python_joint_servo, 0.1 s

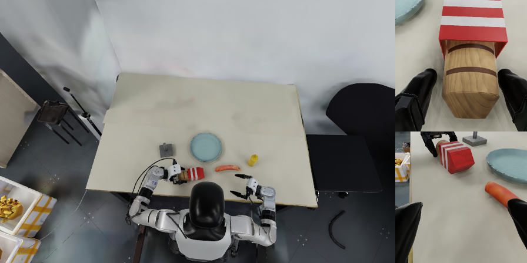R joints -3 -42 -10 3 31 -4 81, 218 -149 71, 28 94 -22, 96 -28 1, 82. L joints -20 52 -13 -1 -19 13 -64, 256 113 27, 19 -80 -57, -97 -24 1, 58. Camera -95 42 1193, 47 1 -88, 7 -100 2
right.servo_j([-0.056, -0.734, -0.172, 0.055, 0.538, -0.073, 1.418])
right.gripper.move(0.082)
left.servo_j([-0.350, 0.904, -0.224, -0.021, -0.335, 0.226, -1.109])
left.gripper.move(0.058)

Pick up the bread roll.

left.servo_j([-0.353, 0.899, -0.238, -0.011, -0.321, 0.214, -1.107])
left.gripper.move(0.052)
